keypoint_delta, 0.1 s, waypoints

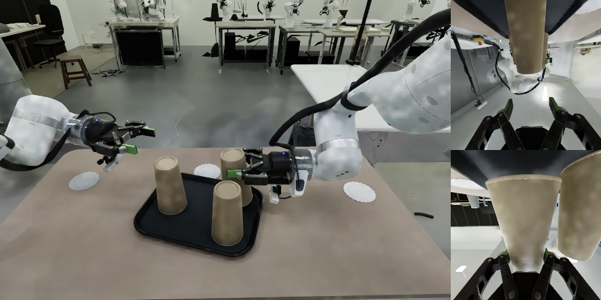R 9 422 551, -100 2 2, -2 0 -100, 71. L -209 350 562, 96 1 -29, 29 0 96, 87. Camera 577, 0 56 83, 100 0 0

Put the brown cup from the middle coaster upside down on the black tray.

R501520500499499458501499539 L501500500498501496500501504
